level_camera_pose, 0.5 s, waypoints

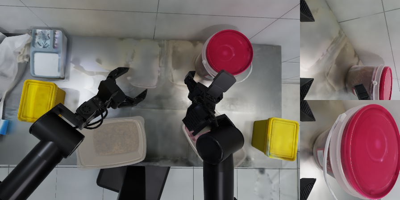R 255 621 134, 38 71 59, 84 0 -54, 103. L -16 610 131, 66 50 56, 65 0 -76, 103. Camera 699, 4 100 7, 100 -4 0
R564655284538571559584500446103 L496653283566550556565500424103

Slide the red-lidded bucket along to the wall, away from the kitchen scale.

R564665287542575551577500437103 L489655280563552558568500426103
